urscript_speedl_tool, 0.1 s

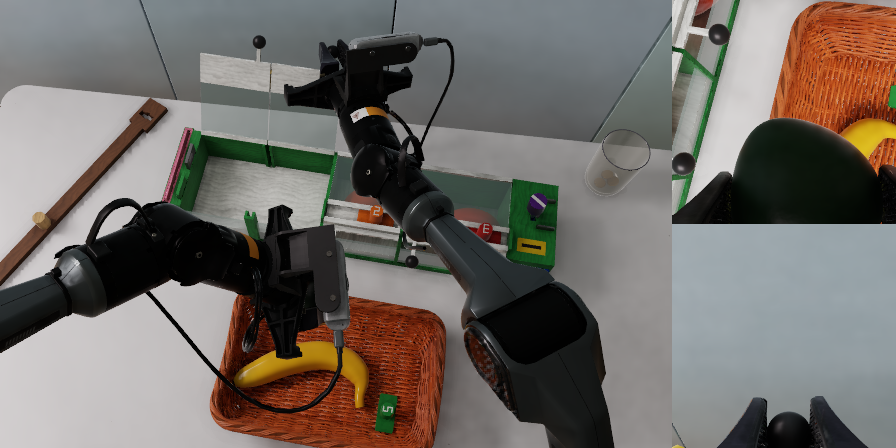R -4 724 577, -30 23 93, 95 14 27, 18. L -18 742 249, 51 86 9, 8 5 -100, 56. Camera 939, 0 91 41, 100 0 0

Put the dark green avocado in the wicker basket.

speedl(in_tool([0.000, 0.000, 0.000, 0.00, 0.00, 0.00]), a=5) # right
rq_move(227) # right
speedl(in_tool([0.010, 0.047, 0.115, -0.08, 0.00, 0.15]), a=5) # left
rq_move(146) # left
